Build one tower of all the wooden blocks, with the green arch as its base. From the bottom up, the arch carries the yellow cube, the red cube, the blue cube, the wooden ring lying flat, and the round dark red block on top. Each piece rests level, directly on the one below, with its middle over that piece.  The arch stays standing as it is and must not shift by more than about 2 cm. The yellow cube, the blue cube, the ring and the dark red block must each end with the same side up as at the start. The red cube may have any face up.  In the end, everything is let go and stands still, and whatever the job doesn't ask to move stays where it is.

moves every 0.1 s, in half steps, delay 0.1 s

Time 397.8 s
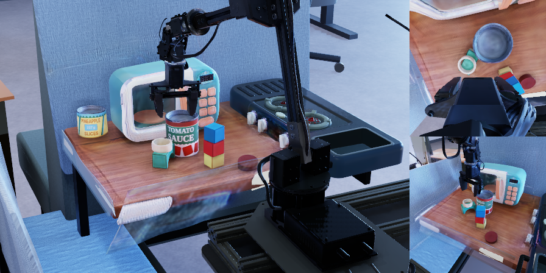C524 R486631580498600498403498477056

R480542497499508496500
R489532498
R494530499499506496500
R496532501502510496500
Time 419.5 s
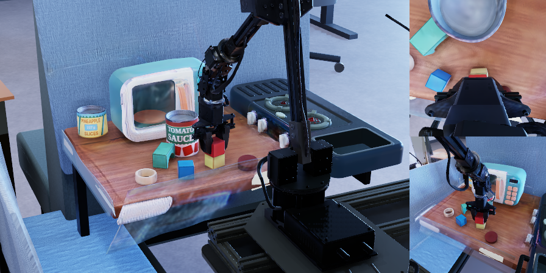C524 R506648577499600502420500440031

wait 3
R500486500
R500470500
R505460516
R509454536503498500490
R515468561507498503490
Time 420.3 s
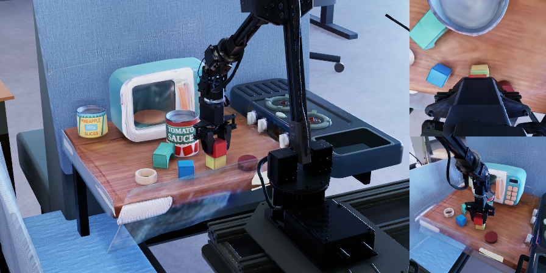C524 R507646576501600497421499439031

R522486575508498504490
R525496561
R524518554
R522526551
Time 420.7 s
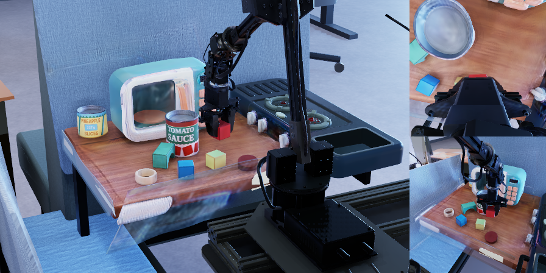C524 R509643587499600502422501437031

R517522544
R515522534501500502490
R510522527
R509522523500498500490
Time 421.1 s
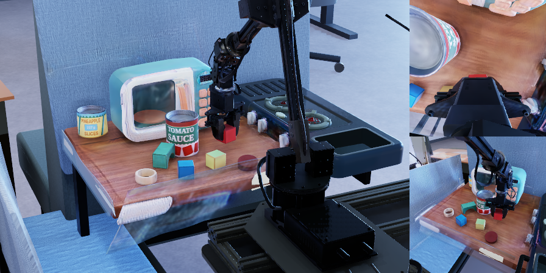C524 R512648594500600500423500437031

R507516520
R503510518
R502510513
R502510513
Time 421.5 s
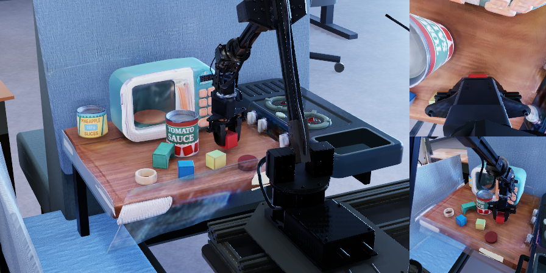C524 R513652595501600499423500436031

R502510513504498502490
R503506510
R503504510
R503506510
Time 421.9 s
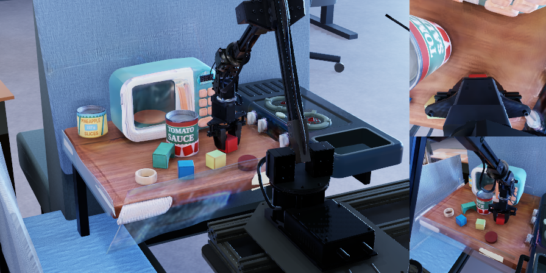C524 R513655596500600500424500435031

R501502509
R501500509
R501500509504500502519
R501500509504500502519
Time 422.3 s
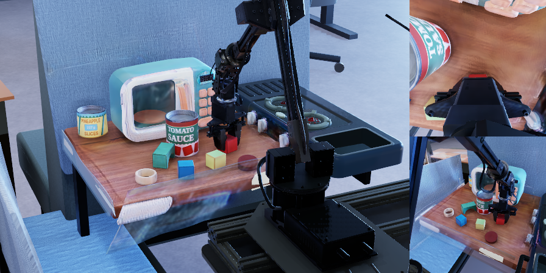C524 R513655596500600500424500435033

R501498509501500502513
R500498507
R502498506
R501498504
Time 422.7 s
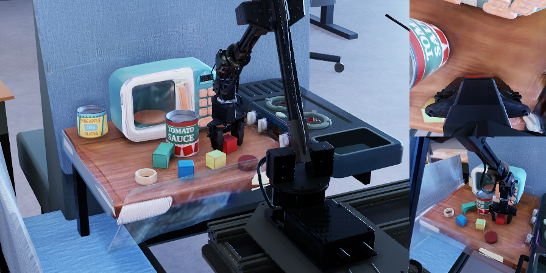C524 R513655597500600501424500435048

hold
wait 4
R500484500
R500468500
R496450491
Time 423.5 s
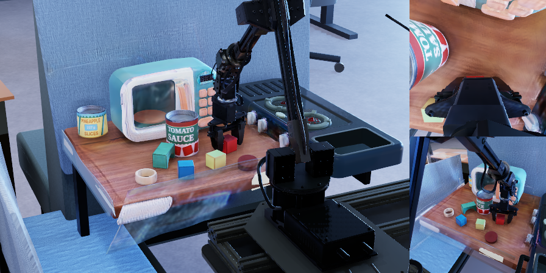C524 R513655597500600500424500435048

R493440480
R482440461506500501500
R477456440
R479472444
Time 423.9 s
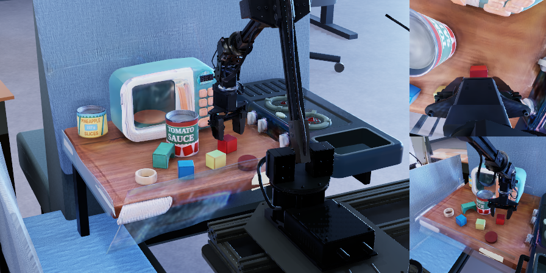C524 R513647593500600500423500437048

R478478452504496502500
R482484459
R483486463
R487486475
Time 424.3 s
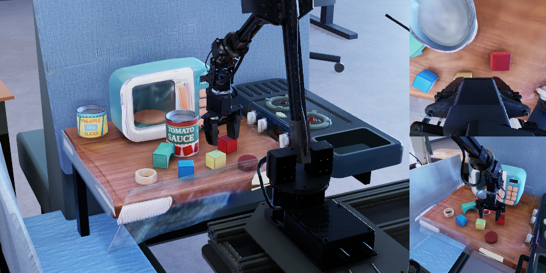C524 R510646583500600498423499436048

R490490480
R490494480
R491496481
R491494484
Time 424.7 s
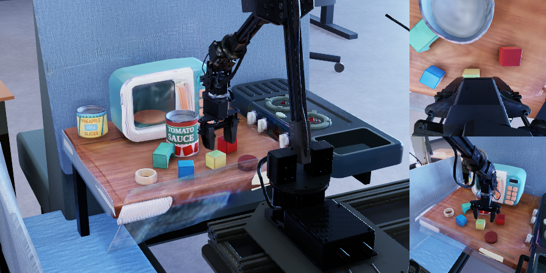C524 R509646579500600498423499436048

R492492486
R495498489
R497502492
R496500495
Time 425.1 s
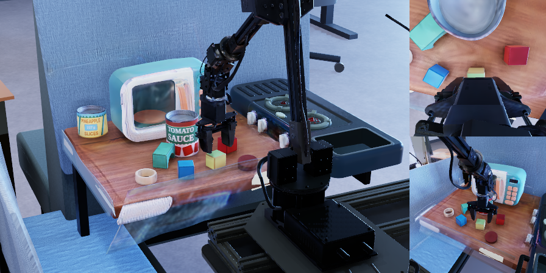C524 R508647577500600499424499436048

R496498495
R498496497
R500496497
R499494496
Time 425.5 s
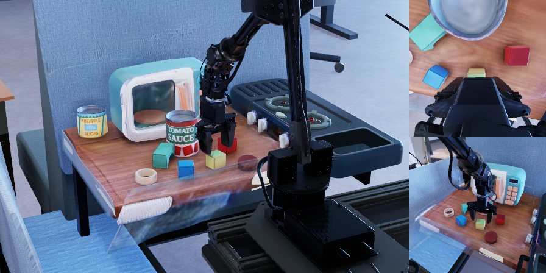C524 R507647577499600500423499436048

R499496496
R499496496
R497494500
R499494498
R500494500
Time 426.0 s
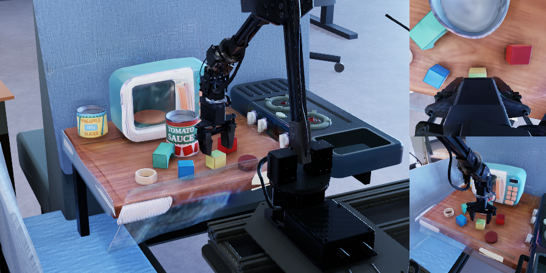C524 R507648576499600499423499436048

hold
hold
hold
R503508500
R506518501500498500500
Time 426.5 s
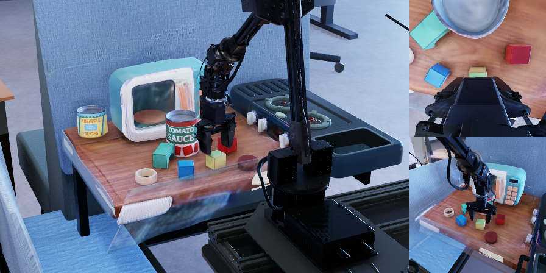C524 R507647576499600500423499436048

R506522501
R504528499
R505528496
R506530495495500496500
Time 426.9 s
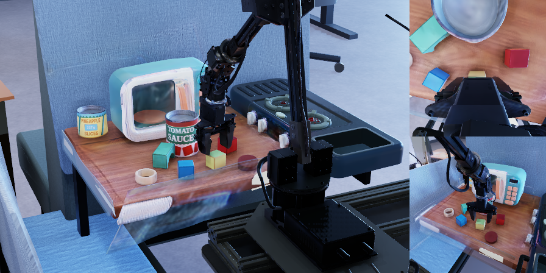C524 R507648578497600504423500436048

R505526494495500496500
R505524494495498496500
R505526494495498496500
R505530496495498496500
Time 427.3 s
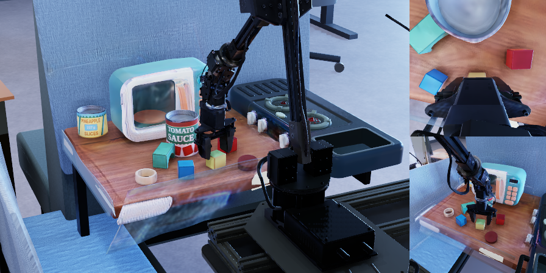C524 R507651578497600504423500436048

R505526496495498496500
R505522494495498496500
R505518494495498496500
R506516495495500496470
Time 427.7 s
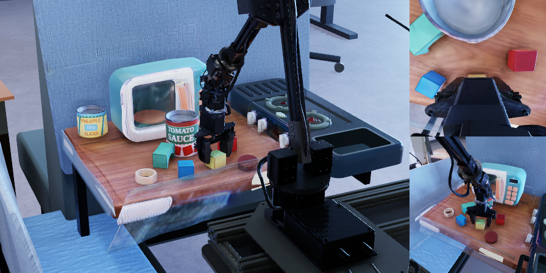C524 R507653578497600504423500436048

R506516495495500496470
R506516495495498496483
R506514495496498498488
R506514495495500496488
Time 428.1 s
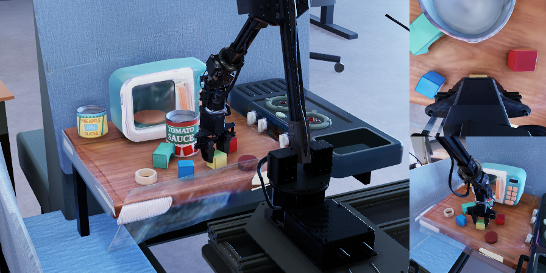C524 R507653578497600504423500436031

R504514495496500498488
R504510495
R504510495
R503508498
R503508498
R502508496
R500508497
R502508496
R502508496
R502494496
R502482496
R500462497497514500490
R499442498499530498490
R486422508503536500490
R473404514508534504490
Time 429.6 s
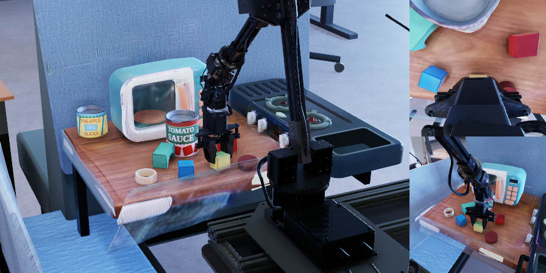C524 R509650574502600495415499447031

R452406522512534506490
R438416520511534505490
R424440518509530506490
R419460517509528506490
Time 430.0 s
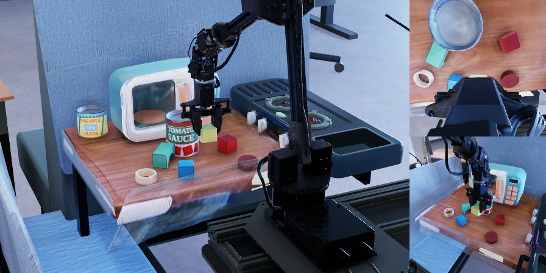C524 R501637578501600498404500473031

R443478510505516504490
R450500506501518502490
R449512508498526501490
R455510506501518502490
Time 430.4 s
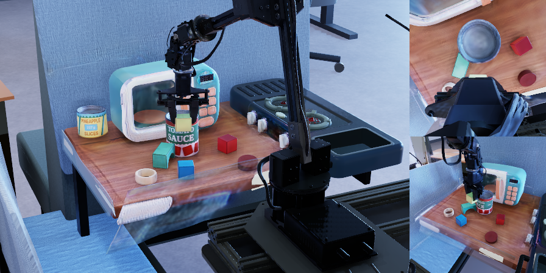C524 R490634580499600501400499492031

R466512500501518502490
R471512504501520502490
R474512504501518502490
R479506505502512503490
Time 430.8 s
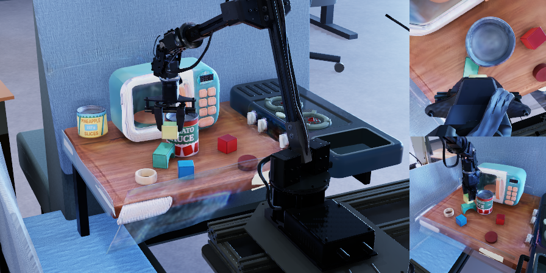C524 R484639580500600499400500507031

R486504505502512503490
R488502504504516505490
R488504504502516503490
R490506503501516502490
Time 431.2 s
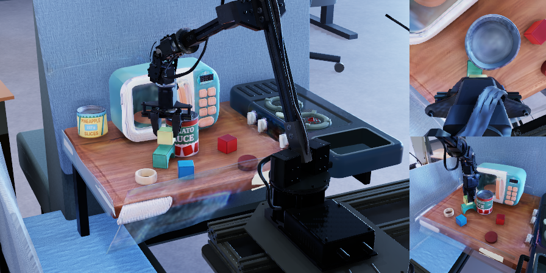C524 R483641581500600499402500517031

R492500503502510503490
R492500503
R492498503
R494498502
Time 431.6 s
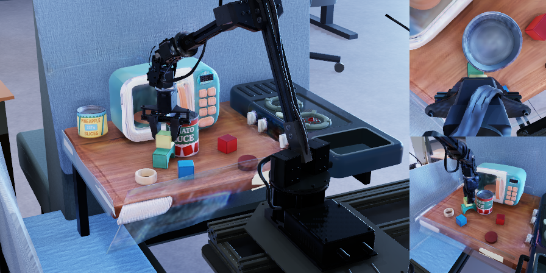C524 R482643581500600499403500523031

R494494502
R494490502
R494490502
R494490502
R494490502
R496494501
R497494500
R496494501
R498496501
R500496500
hold
R504504502
R505508504
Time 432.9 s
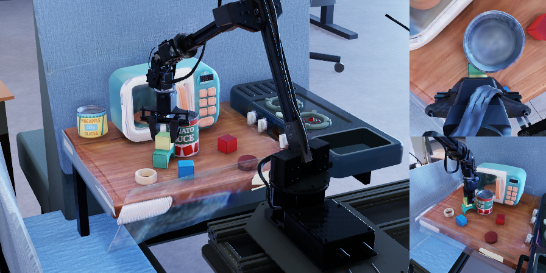C524 R482644581500600500403500523031

R509510506
R508508504
R508512501
R504510499
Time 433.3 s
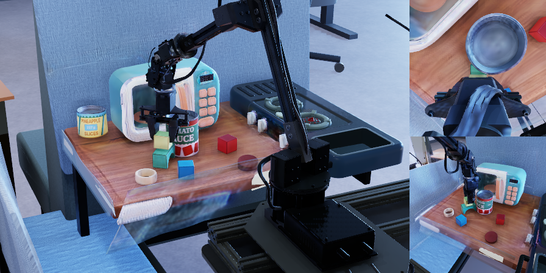C524 R481644582498600502403498523031

R505510496
R506510498
R506508498498500497518
R504508499499500498518
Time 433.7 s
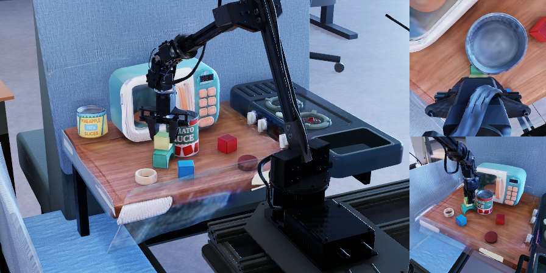C524 R481644582498600502403497523033

R504508499497500500512
R504506499
R503506498
R502504499
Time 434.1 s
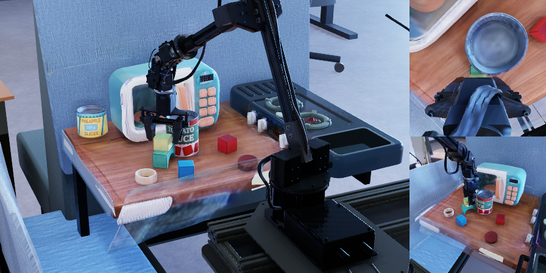C524 R481645582498600502403498523047

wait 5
R502484499
R500470500
R498446501503486500500
R498424504504472502500
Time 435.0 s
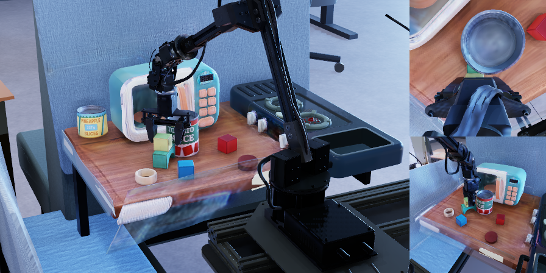C524 R483645580501600498402501521047

R500398510506468505500
R502380516509468509500
R529394526507470507500
R553412533507470507500
